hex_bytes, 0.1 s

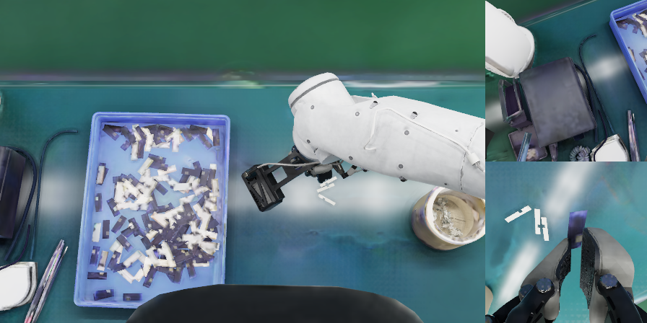R 112 920 238, -1 100 -1, -48 0 88, 7. L -448 691 175, 32 57 76, 93 -2 -38, 120. Camera 984, 0 97 26, 100 0 0

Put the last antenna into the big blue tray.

9008AC7BB800800800FFF800800800800800800000
